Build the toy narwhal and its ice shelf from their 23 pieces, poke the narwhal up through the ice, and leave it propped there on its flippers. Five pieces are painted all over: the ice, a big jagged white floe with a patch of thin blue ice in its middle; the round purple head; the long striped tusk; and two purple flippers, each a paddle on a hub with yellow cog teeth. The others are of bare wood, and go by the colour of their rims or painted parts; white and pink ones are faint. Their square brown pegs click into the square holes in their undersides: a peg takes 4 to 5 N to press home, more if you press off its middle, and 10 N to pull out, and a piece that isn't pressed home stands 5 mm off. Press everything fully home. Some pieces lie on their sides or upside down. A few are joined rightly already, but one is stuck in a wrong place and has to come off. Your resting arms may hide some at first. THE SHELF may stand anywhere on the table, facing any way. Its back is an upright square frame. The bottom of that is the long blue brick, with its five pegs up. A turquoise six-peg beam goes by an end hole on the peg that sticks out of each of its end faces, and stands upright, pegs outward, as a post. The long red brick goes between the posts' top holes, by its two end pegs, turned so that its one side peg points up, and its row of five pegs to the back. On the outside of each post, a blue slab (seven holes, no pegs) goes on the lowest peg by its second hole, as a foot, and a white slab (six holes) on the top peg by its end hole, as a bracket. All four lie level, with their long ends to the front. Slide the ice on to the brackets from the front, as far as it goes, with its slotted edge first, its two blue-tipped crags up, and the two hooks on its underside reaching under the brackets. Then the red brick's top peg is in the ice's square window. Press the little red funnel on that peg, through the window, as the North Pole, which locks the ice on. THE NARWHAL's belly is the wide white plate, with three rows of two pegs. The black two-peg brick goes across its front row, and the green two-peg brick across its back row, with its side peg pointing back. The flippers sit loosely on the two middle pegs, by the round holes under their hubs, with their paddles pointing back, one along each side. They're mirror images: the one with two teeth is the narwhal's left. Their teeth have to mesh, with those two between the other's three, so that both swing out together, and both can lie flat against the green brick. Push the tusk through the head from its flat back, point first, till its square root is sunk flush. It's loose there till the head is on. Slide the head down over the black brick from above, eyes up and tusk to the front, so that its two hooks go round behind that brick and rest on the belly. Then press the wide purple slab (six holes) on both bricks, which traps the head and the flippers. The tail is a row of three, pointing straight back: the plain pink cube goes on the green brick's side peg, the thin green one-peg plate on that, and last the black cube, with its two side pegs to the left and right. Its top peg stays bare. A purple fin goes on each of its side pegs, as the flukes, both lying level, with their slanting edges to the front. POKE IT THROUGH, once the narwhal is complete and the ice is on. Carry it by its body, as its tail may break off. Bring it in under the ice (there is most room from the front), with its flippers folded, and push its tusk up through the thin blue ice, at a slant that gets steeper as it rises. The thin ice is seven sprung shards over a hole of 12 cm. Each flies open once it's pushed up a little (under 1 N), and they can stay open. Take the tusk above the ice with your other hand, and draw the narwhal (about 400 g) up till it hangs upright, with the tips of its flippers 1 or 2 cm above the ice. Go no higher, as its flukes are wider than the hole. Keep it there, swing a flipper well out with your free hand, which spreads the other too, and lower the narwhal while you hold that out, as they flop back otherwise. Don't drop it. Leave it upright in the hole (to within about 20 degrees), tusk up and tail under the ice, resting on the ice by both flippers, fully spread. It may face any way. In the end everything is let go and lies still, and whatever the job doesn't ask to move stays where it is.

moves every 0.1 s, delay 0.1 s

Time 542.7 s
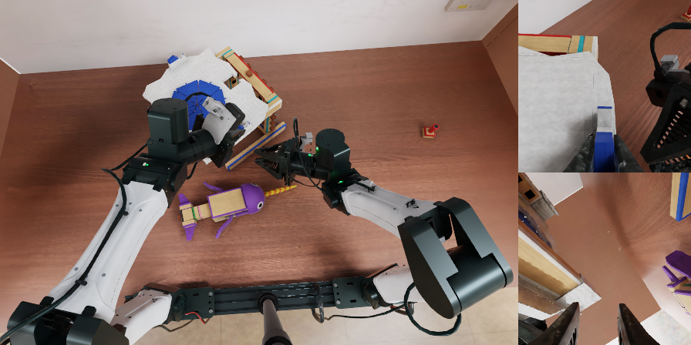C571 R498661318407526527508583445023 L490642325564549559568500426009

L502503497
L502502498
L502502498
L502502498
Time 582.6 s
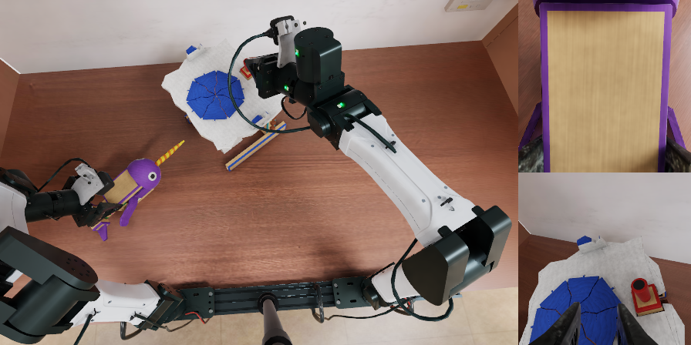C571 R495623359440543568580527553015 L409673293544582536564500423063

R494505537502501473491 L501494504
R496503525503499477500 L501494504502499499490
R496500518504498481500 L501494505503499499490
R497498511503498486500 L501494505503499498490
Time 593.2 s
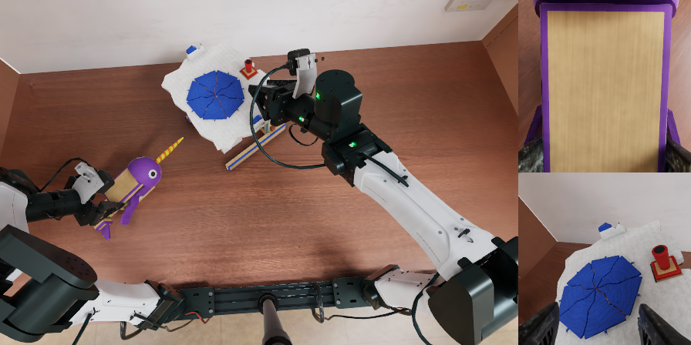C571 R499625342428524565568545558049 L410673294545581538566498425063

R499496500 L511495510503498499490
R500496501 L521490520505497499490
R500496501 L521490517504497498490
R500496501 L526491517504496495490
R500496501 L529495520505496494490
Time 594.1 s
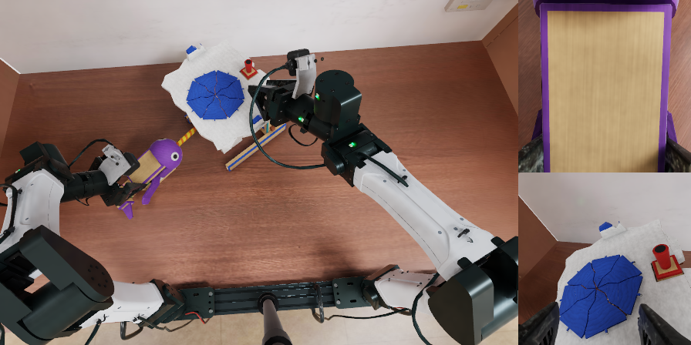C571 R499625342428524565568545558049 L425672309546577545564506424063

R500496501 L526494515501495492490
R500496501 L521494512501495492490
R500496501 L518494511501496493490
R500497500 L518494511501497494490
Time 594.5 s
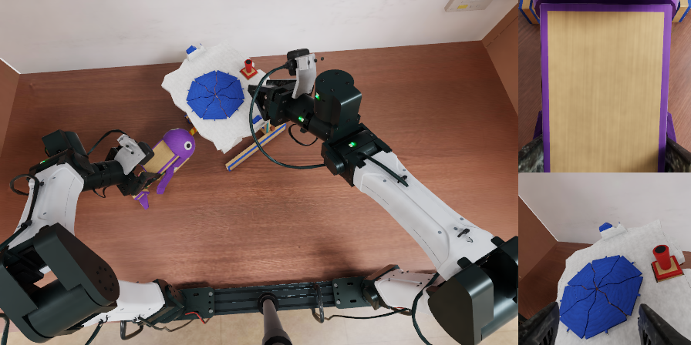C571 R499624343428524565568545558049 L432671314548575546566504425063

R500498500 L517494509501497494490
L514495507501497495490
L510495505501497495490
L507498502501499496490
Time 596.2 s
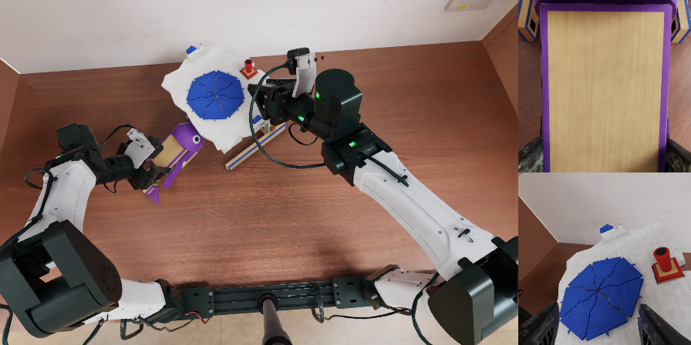C571 R499624343428524565568545558049 L436672317550573546566502425063

L503502500
L502502500
L502502500
L502502500
L502502500
L502502500
L502502500
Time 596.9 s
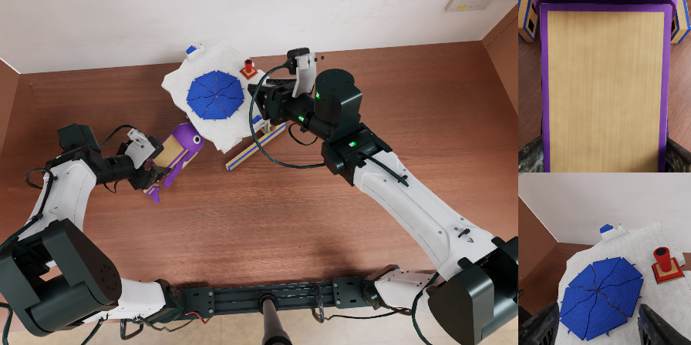C571 R499624343428524565568545558049 L437672317551573546566501425063

hold
hold
hold
hold
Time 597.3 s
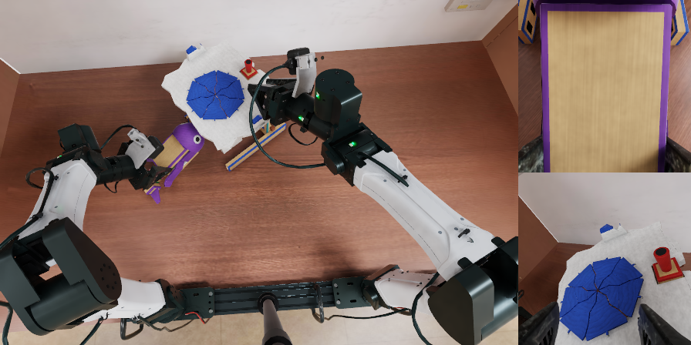C571 R499624343428524565568545558049 L437672317552572546566501425063

L503492503503498497490
L507482506507497494490
L511480508507498492490
L513478509507498491490
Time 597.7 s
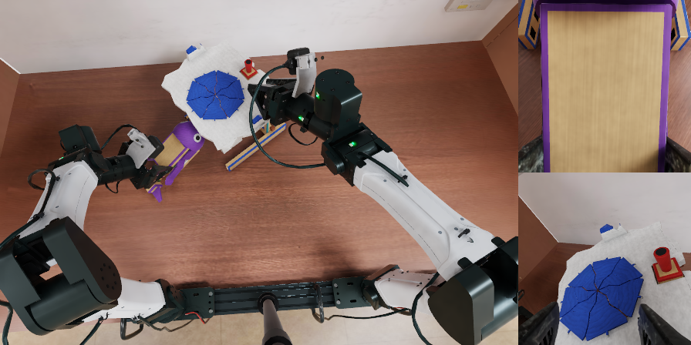C571 R499624343428524565568545558049 L438672319554568549567501426063

L515479509507499492490
L514481507506499493490
L513482505505499494490
L508487503503500496490
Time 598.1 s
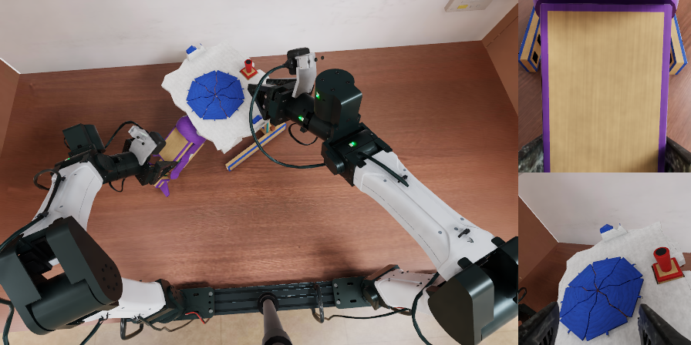C571 R499624343428524565568545558049 L441670322558562553567501426063

L505490502502500498490
L503493501
L503494501
L503495501502501499490
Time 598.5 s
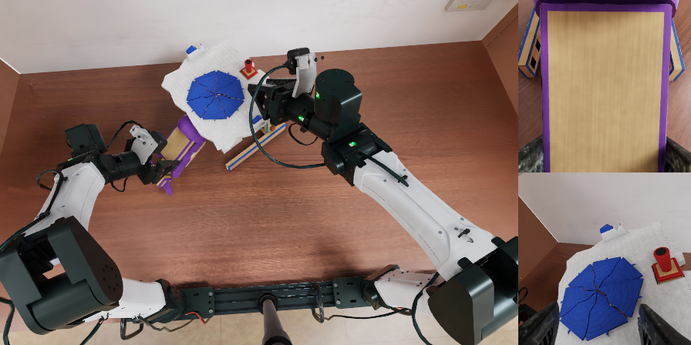C571 R499624343428524565568545558049 L442670322559561553567501426063

L502496501
L502496501
L502495501
L502495501
L502495501
L502495501
L502495501
L502496501
L502496501
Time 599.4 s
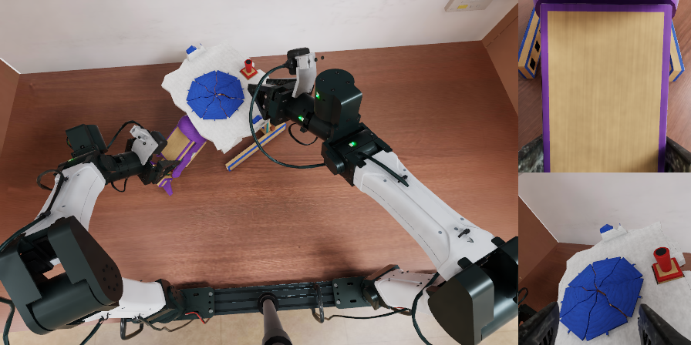C571 R499624343428524565568545558049 L442670322559561553567500425063

L501496501
L501497501
L501497501
L501497501
L501497501
L501497501
L500497501
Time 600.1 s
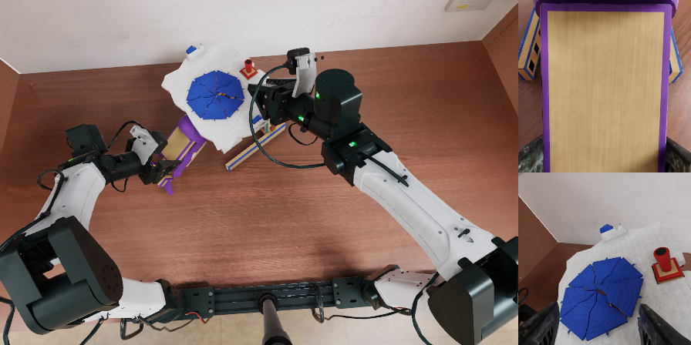C571 R499624343428524565568545558049 L443670322560560553566500425063

L500497501
L499498501
L499498501
L499498501
L506497506501499498490
L513497512501498496490
L519498514500498493490
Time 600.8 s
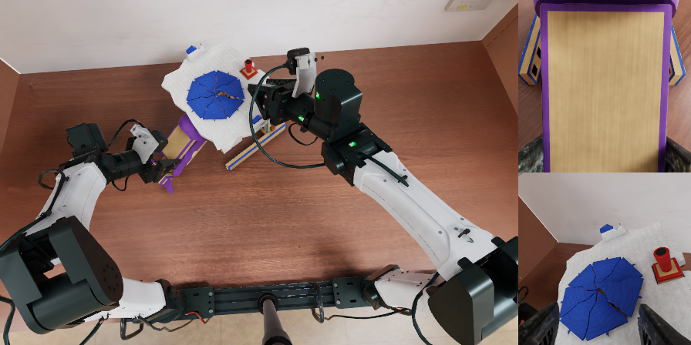C571 R499624343428524565568545558049 L444669325560558555566504425063

L521502512498497492490
L520503513498497491490
L520502514498498491490
L520501514498498490490
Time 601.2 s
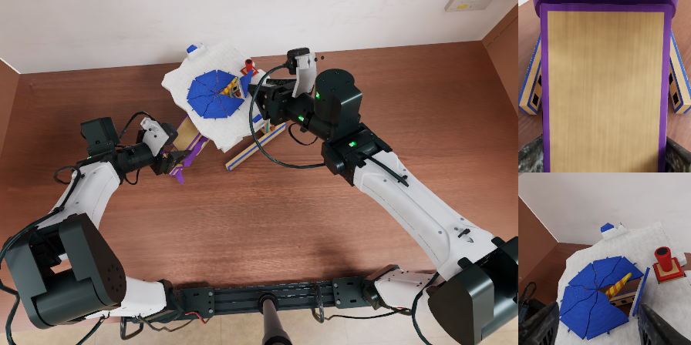C571 R499624343428524565568545558049 L450668330562553558566505425063

L519501514498498490490
L518500514499498489490
L517500514499497488490
L515501513500497487490
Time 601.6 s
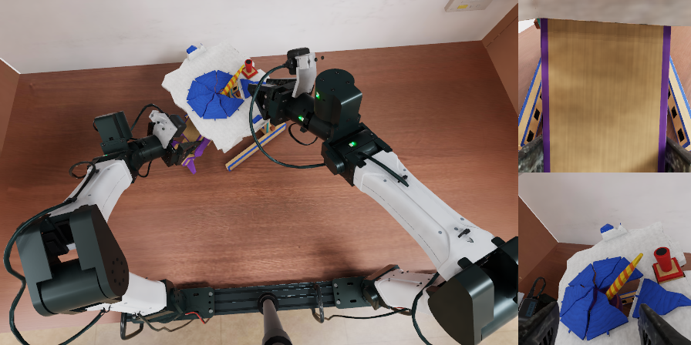C571 R499624343428524565568545558049 L457666336567543561566505425063

L514500512500498486490
L508502506497498489490
L507504505497498489490
L506503507500497490490
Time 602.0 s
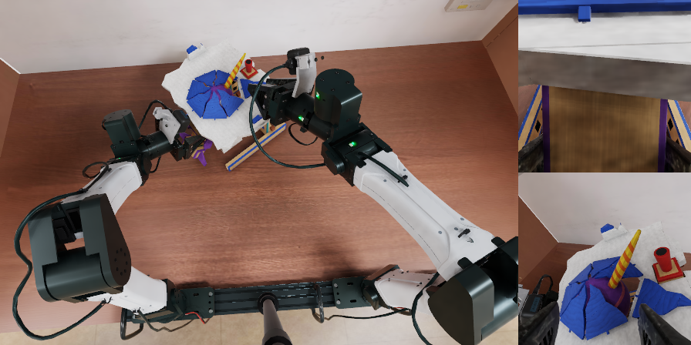C571 R499624343428524565568545558049 L461664339571531563565503424063

L504505506498497491490
L503508505496497490490
L501508506498496491490
L500509507497495492490
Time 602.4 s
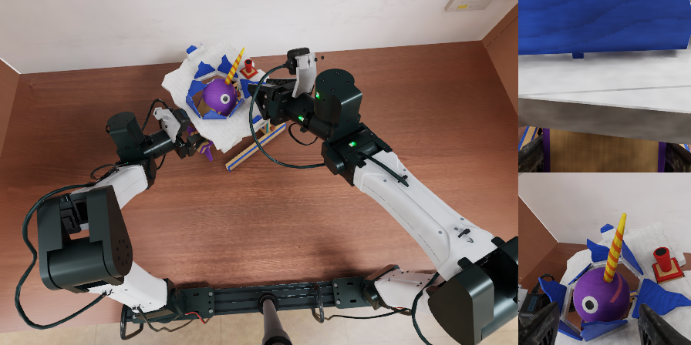C571 R499624343428524565568545558049 L463662341575519563564505423063

L501508507496495490490
L501506509498495489490
L499508508497494492490
L496512507494494495490
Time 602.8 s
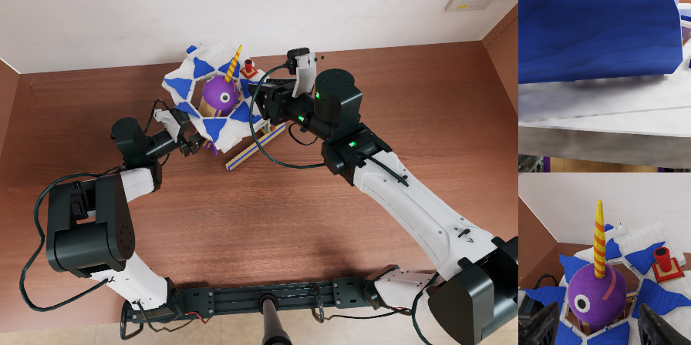C571 R499624343428524565568545558049 L465661342578508562562505422063

L494511507494493498490
L492508509497492500490
L492507509498492500490
L492507510498492500490
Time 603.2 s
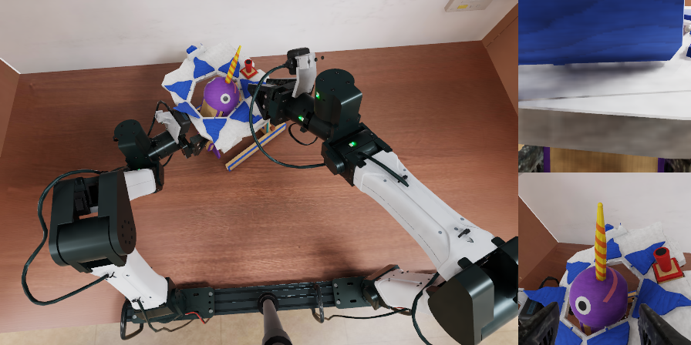C571 R499624343428524565568545558049 L466662341579508561561503421063

L492507509497492500490
L492508510496491500490
L492508510497491500490
L492508510497491500490
L492508510497491500490
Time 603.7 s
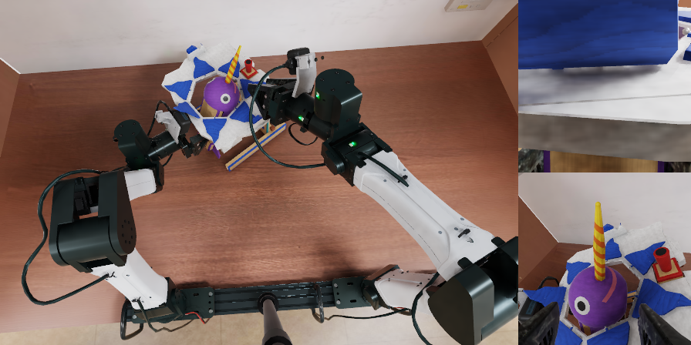C571 R499624343428524565568545558049 L466662341579508561561502421063

L492508510497491500490
L492508510497491500490
L491508510497491500490
L492508510497491501490
L491508510497491501490
L491508510497491501490
L491507510498491501490
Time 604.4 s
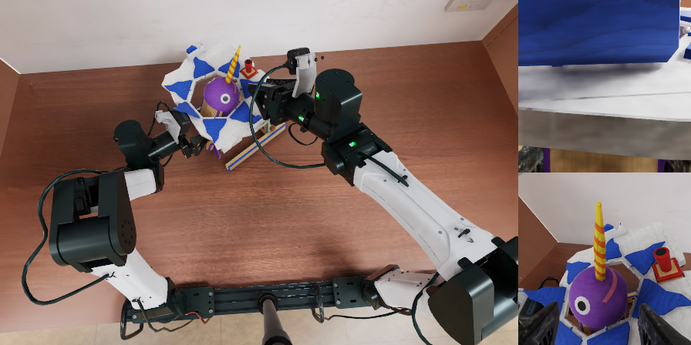C571 R499624343428524565568545558049 L466662341579508561561502421063

L491507510498491501490
R491504503502505502500 L491507510498491501490
R482508506504510504500 L491507510498491501490
R473505517504509505500 L491507510498491501490
R473511530500507502500 L491507510498491501490
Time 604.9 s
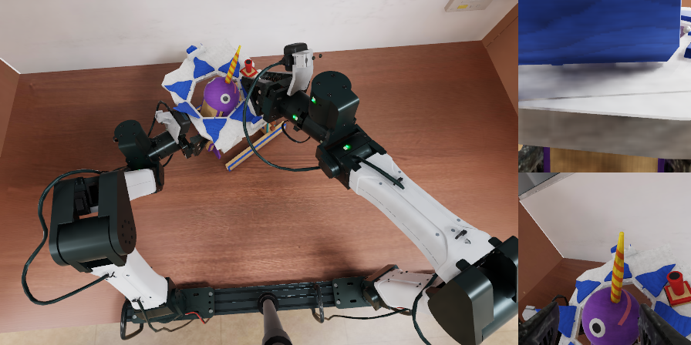C571 R493617343429512570567544561049 L466662341579508561561501421063

R479515535498506500500 L492507510498492501490
R481508528499504500500 L492506510498492501490
R482510522 L494504508499494501490
R482515520497501499500 L494503507499495500490
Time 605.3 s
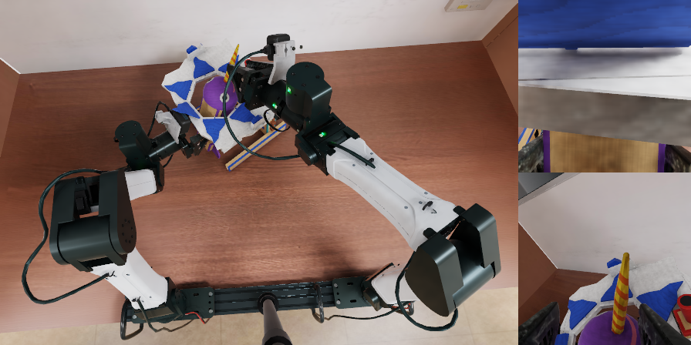C571 R487619352432512572569544557049 L465663342577509563564501423063

R483521518496501498500 L495503506499495500490
R485521515496501498500 L495502506499495500490
R489522509496501497500 L495502506499495500490
R494524505496501497500 L495502505499496500490
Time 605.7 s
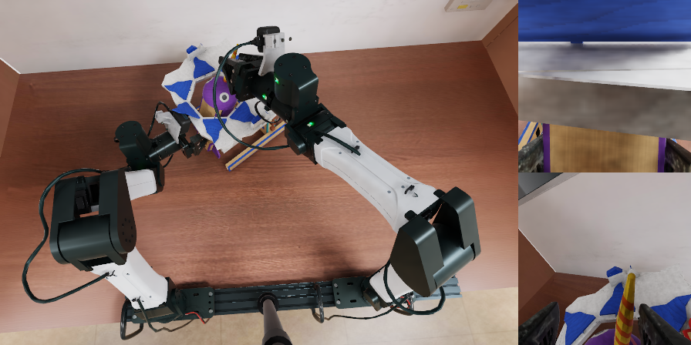C571 R484621357432512573569545557049 L465664342576509564564501423063

R496524502496501497500 L496501505499496500490
R496526502495500497500 L496501505500496500490
R497529501495500497500 L496501505500496500490
R497530501495500497500 L496502505499496500490
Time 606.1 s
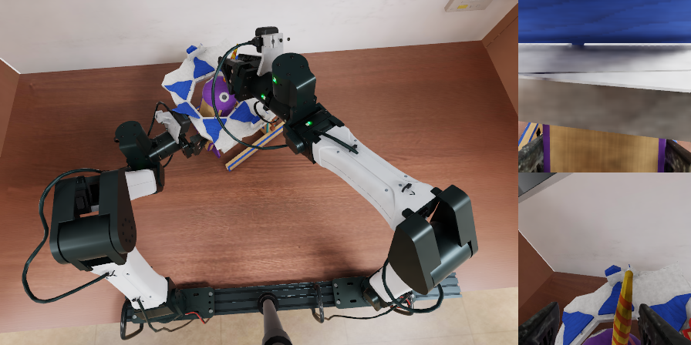C571 R484621357433513573570545556049 L465663342576509564564501423063

R497531501495500497500 L496503505499496500490
R497532500495500496500 L496503505499496500490
R497533500494500496500 L496503505499496500490
R497532500494500496500 L496502505499496500490
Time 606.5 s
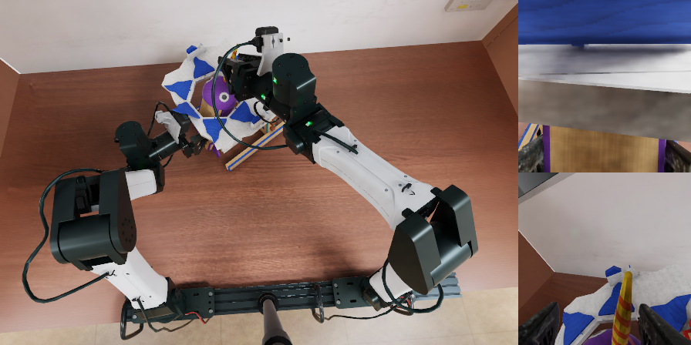C571 R484621357433513573569545557049 L465663342576509564564501423063

R497532500495500496500 L496502505499496500490
R497531500495500496500 L496502504499496500490
R497532501495500496500 L496501504499497500490
R497531501495500497500 L497501504499497501490
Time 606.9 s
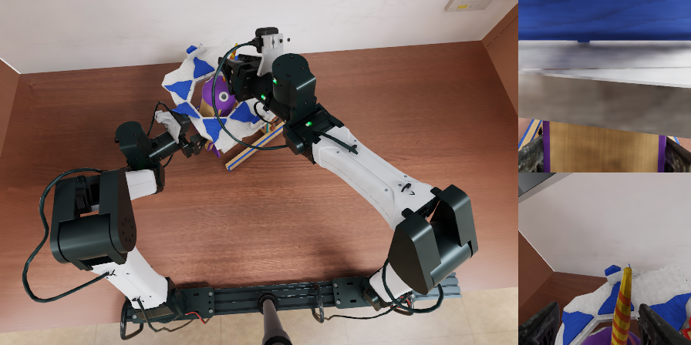C571 R484621357433513573569545556049 L465664342576509565565501424063

R497531501495500497500 L497501504499497501490
R497531501494500496500 L497500504
R497532501494500496500 L497498504501497501490
R497531500494500496500 L497498504
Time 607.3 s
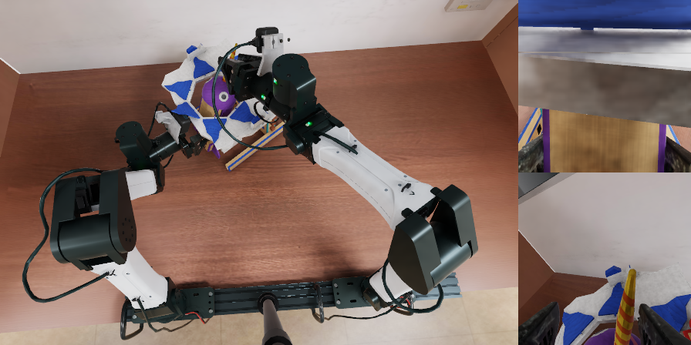C571 R484621357433512573569545557049 L465664343575510565565499424063

R497531500494500496500 L497498503
R497532501494500496500 L498498503
R497531501494500496500 L498498503
R497531501494500496500 L498498503
R497531500494500496500 L498498502
R497531500494500496500 L498498502
R497531501494500496500 L498498502
R497531501494500496500 L498498502
R497531501494500496500 L498498502
R497531501494500496500 L498498502
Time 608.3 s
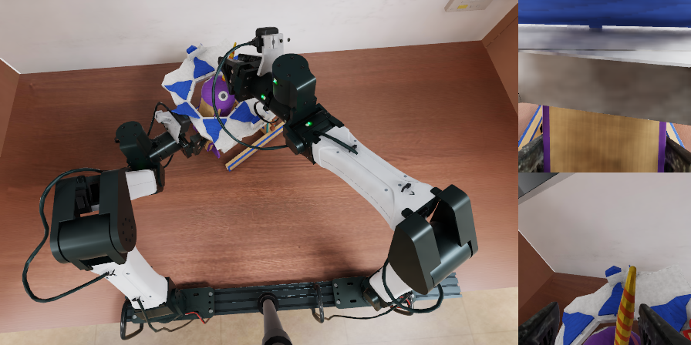C571 R484621357433512573569545557049 L464665343575510566566499425063

R497531501494500496500 L499498502
R497528500495500497500 L499498501
R498519499497500498500 L499498501
R499508499 L500498501
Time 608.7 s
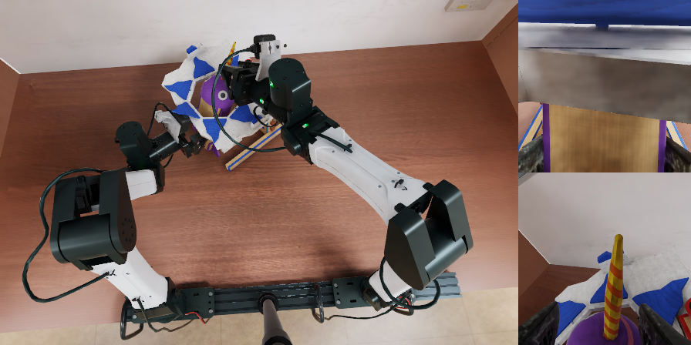C571 R483629357433518572571545555049 L464665343574510566567500426063

L500498501
L500498501
L500498501
L500498501
L500498501
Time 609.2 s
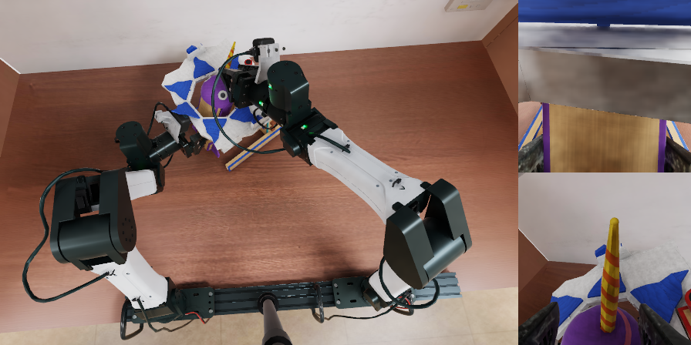C571 R483629357433518572571545554049 L464665343574510567567500426063

L500498500
R515487488502500502500 L500498500
R530475476503499503500 L500498500
R526475478503499503500 L500498500
